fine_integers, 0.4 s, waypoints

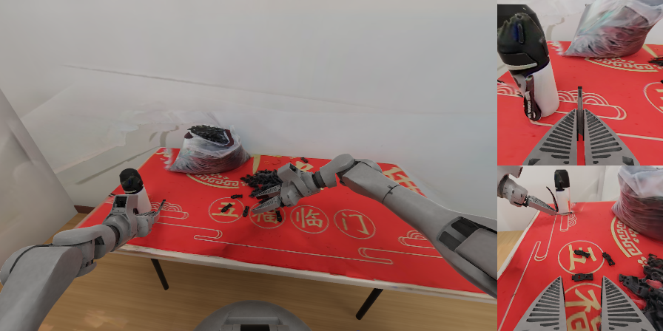R 449 -13 60, 18 77 -61, 97 -23 0, 68. L 403 368 48, 82 -1 -57, -1 -100 0, 9. Base. Camera -118 24 605, 84 0 -55, 0 -100 1
44945,-1333,6028,-18881,-14998,-9339,6790,40301,36756,4828,27728,-149,14595,918,0,0,0

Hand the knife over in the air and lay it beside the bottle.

45505,258,4254,-18898,-15001,-9317,6988,40640,36855,3527,27760,-127,14616,0,-4,6,-1
